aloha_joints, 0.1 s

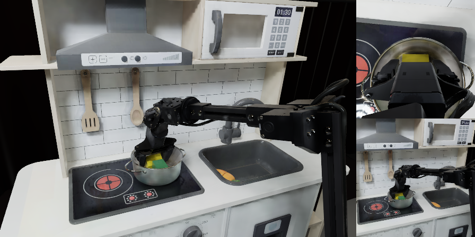R joints 18 16 -2 -9 55 19, 400 110 37, 39 1 -92, 5 -100 1, 48. Camera -100 287 356, 84 -40 -38, -42 -91 3
[0.320, 0.272, -0.043, -0.150, 0.960, 0.333, 0.93]

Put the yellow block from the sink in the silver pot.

[0.322, 0.261, -0.045, -0.149, 0.961, 0.326, 1.00]
